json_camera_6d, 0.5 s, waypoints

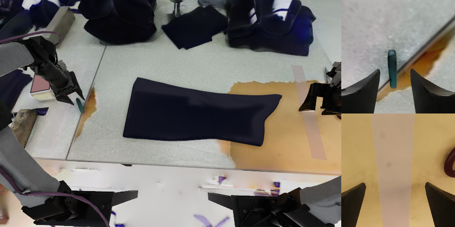R 583 -15 601, 8 5 100, 98 17 -8, 87. L -403 -61 632, -5 34 94, 86 -47 21, 44. Camera 568, -1 -44 -90
{"right": {"position": [0.583, -0.015, 0.601], "rotation": [0.170, -0.985, 0.036, 0.983, 0.166, -0.083], "gripper": 0.087}, "left": {"position": [-0.403, -0.061, 0.632], "rotation": [-0.511, -0.816, 0.271, 0.858, -0.466, 0.215], "gripper": 0.044}}

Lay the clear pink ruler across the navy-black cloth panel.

{"right": {"position": [0.582, -0.008, 0.611], "rotation": [0.172, -0.984, 0.045, 0.983, 0.168, -0.079], "gripper": 0.087}, "left": {"position": [-0.403, -0.058, 0.634], "rotation": [-0.510, -0.815, 0.277, 0.859, -0.465, 0.214], "gripper": 0.044}}
